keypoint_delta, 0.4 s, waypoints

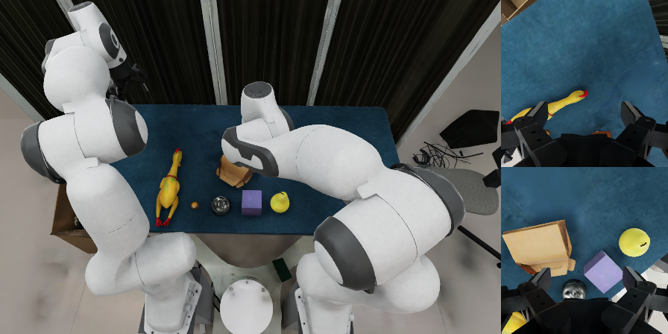R 15 871 547, 1 100 1, 71 1 -71, 85. L -415 813 774, 17 98 -9, 52 -1 85, 85. Camera 1090, -1 86 51, 100 1 0

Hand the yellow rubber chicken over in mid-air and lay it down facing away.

R499494500496501500499500490 L500500500502500504498500496
